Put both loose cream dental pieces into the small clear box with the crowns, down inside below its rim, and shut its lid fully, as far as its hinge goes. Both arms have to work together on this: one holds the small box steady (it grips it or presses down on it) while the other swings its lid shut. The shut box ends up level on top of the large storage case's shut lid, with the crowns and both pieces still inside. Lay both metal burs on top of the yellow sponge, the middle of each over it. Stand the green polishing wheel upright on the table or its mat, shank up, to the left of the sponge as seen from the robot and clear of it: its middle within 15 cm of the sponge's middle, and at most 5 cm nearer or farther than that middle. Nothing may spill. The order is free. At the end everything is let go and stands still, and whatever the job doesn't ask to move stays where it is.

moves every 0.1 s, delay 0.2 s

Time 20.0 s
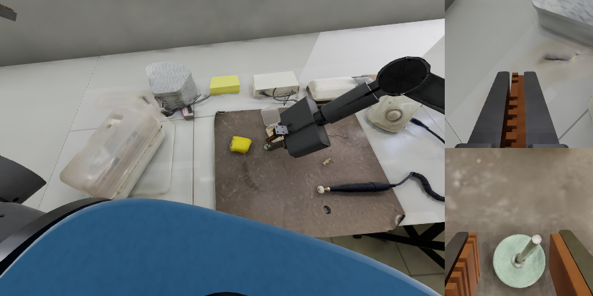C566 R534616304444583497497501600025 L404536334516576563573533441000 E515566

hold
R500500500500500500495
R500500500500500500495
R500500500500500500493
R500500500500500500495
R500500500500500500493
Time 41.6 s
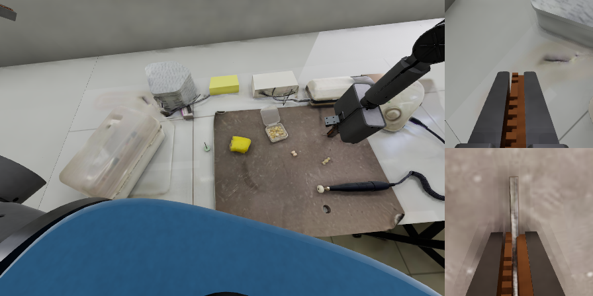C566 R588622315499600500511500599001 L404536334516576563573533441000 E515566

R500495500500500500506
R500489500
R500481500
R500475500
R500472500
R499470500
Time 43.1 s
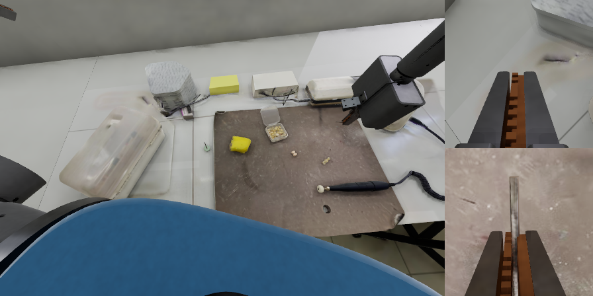C566 R588603315500600501510499599002 L405536334516576563573533441000 E515566

R368512496519453505500
R359510475518451507500
R378506460515457508500
R424503466509473506500
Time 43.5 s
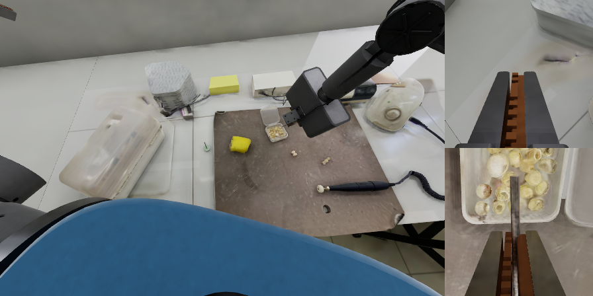C566 R542607315487597521455475586002 L404536334516576563573533441000 E515566

R472501485503490502500
R495500497
hold
hold
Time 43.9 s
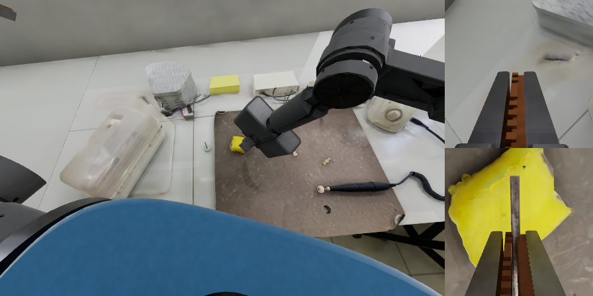C566 R515608304472593525432463563002 L404536334516576563573533441000 E515566

hold
R500507501
R500520501
R500522499
R500510499
R500502500
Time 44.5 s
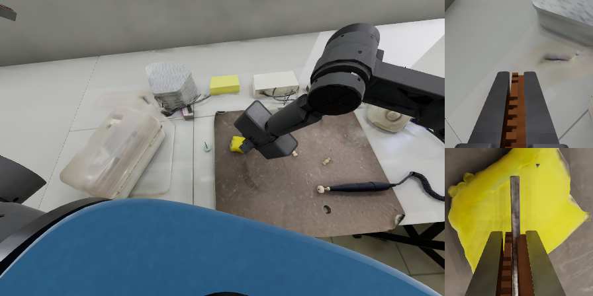C566 R515613304472593525432463563002 L404536334516576563573533441000 E515566

hold
hold
hold
R500500500500500500514
R500500500500500500509
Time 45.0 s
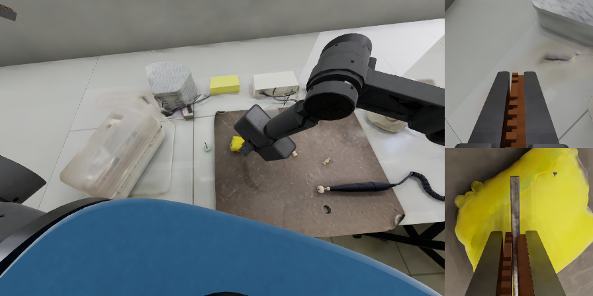C566 R515614304472593525432463563002 L404536334516576563573533441000 E515566

hold
hold
hold
R500493500
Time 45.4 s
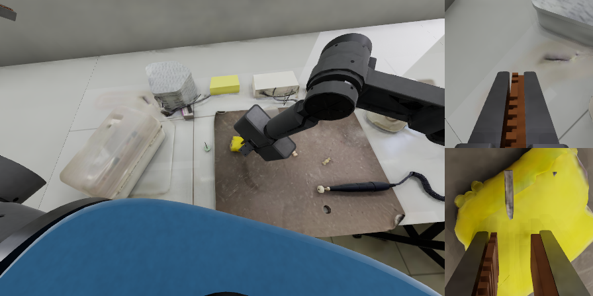C566 R515614304472593525432463563011 L404536334516576563573533441000 E515566

R500485500
R500478500
R500474500
R500478500500500500508
R500483501500500500508
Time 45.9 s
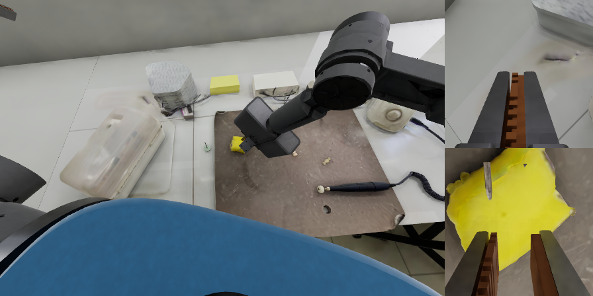C566 R515607304472593525432462563011 L404536334516576563573533441000 E515566

R500491500
R500498500
hold
hold
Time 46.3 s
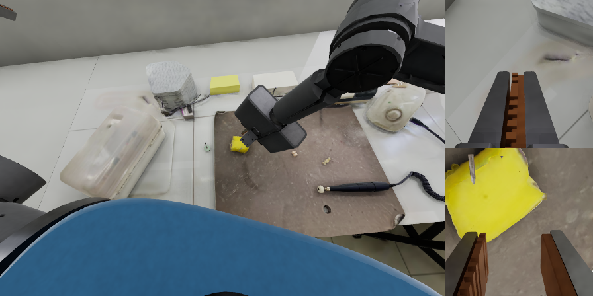C566 R515601305472593526432462563019 L404536334516576563573533441000 E515566

R509502500499501499500
R534506500496503496500
R564510499493505493500
R585513494491507491500
R594515484489509489500
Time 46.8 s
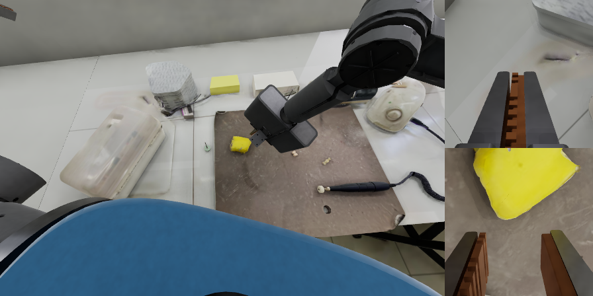C566 R525603304477595523432468566019 L404536334516576563573533441000 E515566

R593515475488509489500
R583513470488507491500
R565510472490506494500
R538506481494504497500
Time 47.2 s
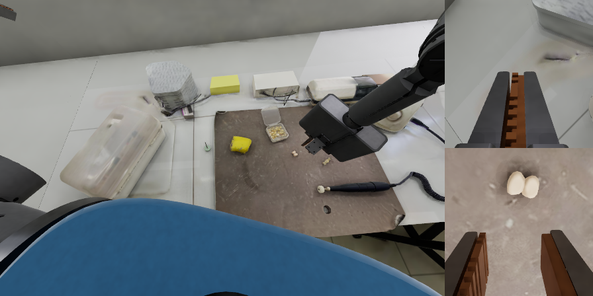C566 R560608298493599510436488576019 L404536334516576563573533441000 E515566

R514502493497502499500
R502501499
hold
hold
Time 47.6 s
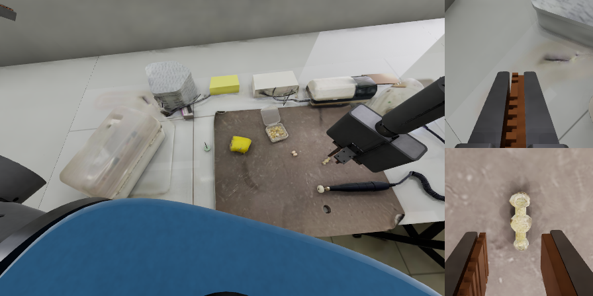C566 R579611290499600500441500581019 L404536334516576563573533441000 E515566

hold
R501510502500499500500
R503528505500498500500
R503531505
R501516501
R500503500
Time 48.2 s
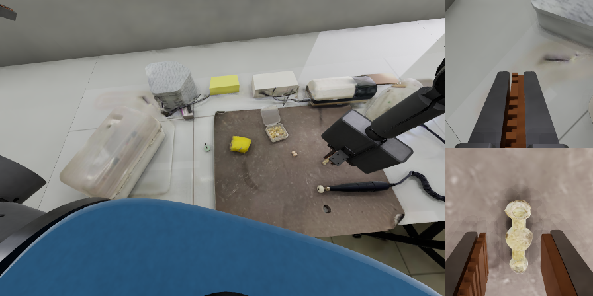C566 R579618291499600499439500579019 L404536334516576563573533441000 E515566

hold
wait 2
R500501500500499500495
R500500500500499500495
R500500500500500500494
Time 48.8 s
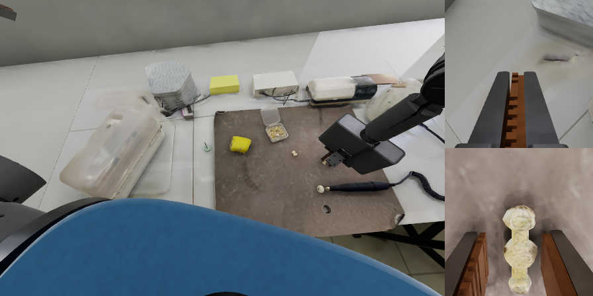C566 R579621291499600499439500579017 L404536334516576563573533441000 E515566

R500501500500500500494
R500500500500500500495
R500500500500500500495
R500500500500500500495
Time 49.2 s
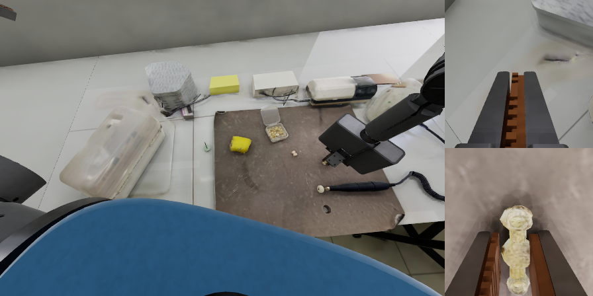C566 R579621291499600499439500579009 L404536334516576563573533441000 E515566

R500500500500500500495
R500501500500500500495
R500495500500500500506
R500489500
R500481500
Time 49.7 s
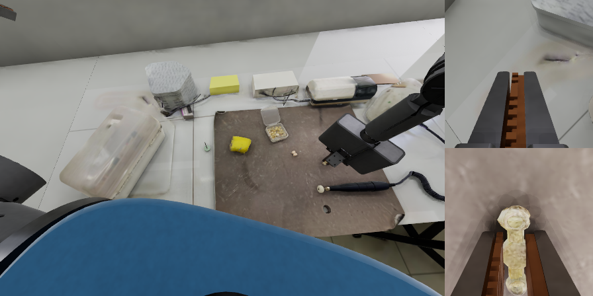C566 R579621291500600500439500579008 L404536334516576563573533441000 E515566

R500475500
R500472500
R500470500
R500476500
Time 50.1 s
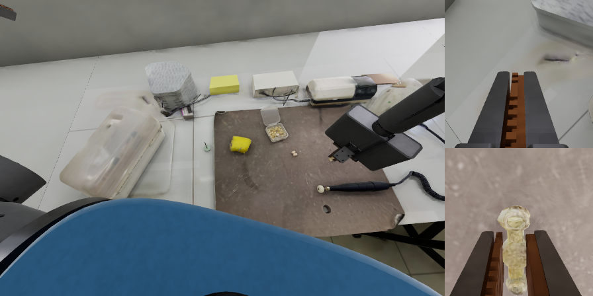C566 R579613291500600500439500579008 L404536334516576563573533441000 E515566

R500483500
R500491500
R500498500
hold
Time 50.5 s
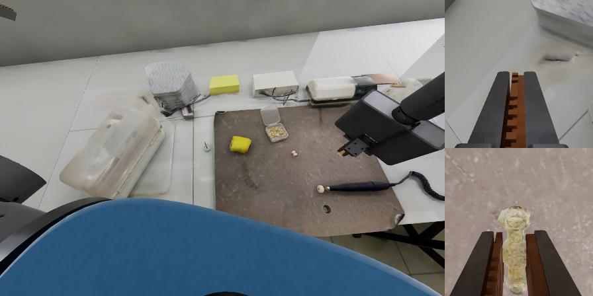C566 R579603291500600500439500579008 L404536334516576563573533441000 E515566

hold
R498501503
R491501512501503500500
R481503521501506501500
R472505528501508501500
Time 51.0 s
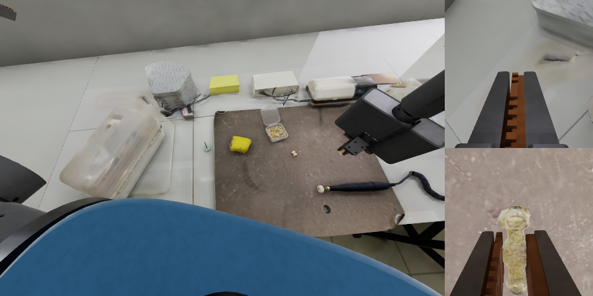C566 R578602292499600500440500580008 L405536334516576563573533441000 E515566

R465506532502509501500
R459508532503510501500
R455510530502510501500
R454511526502509502500
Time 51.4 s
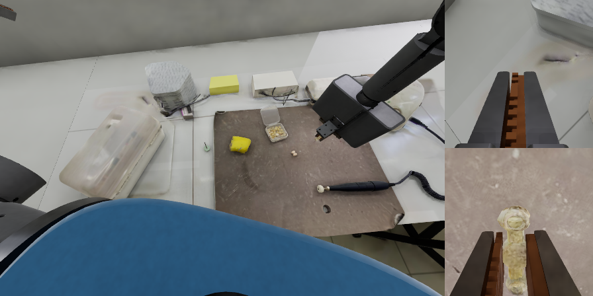C566 R566604305498600503451496587008 L404536334516576563573533441000 E515566

R457510520502509502500
R463509514501508501500
R471508510501506501500
R482505505501503501500
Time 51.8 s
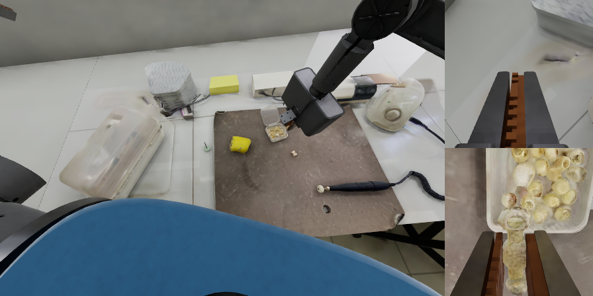C566 R547608316496600506465493594008 L404536334516576563573533441000 E515566

R493502501
hold
hold
hold
